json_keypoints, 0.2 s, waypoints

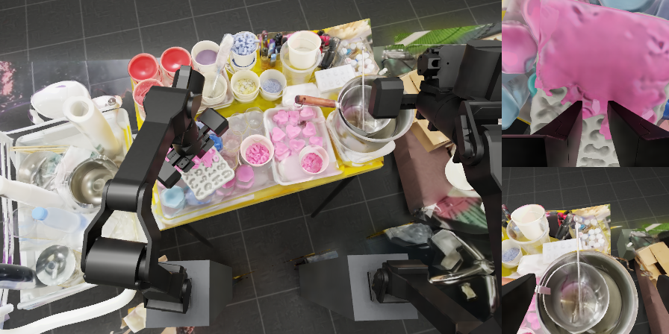R 346 -231 290, 76 0 -65, 0 -100 0, 86. L 287 181 89, -3 0 -100, 74 -67 -3, 18. Camera 34 59 820, 30 0 -95, -3 -100 -1
{"right": {"points": [254.5, -231.1, 368.3, 345.4, -177.6, 290.4, 345.8, -283.6, 290.2]}, "left": {"points": [291.4, 181.1, 209.3, 301.4, 168.3, 88.9, 273.2, 194.0, 89.9]}}

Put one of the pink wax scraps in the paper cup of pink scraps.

{"right": {"points": [254.6, -231.1, 368.1, 345.7, -177.9, 290.1, 345.8, -283.9, 289.9]}, "left": {"points": [291.3, 181.4, 205.1, 300.5, 168.4, 84.7, 273.3, 193.2, 85.6]}}
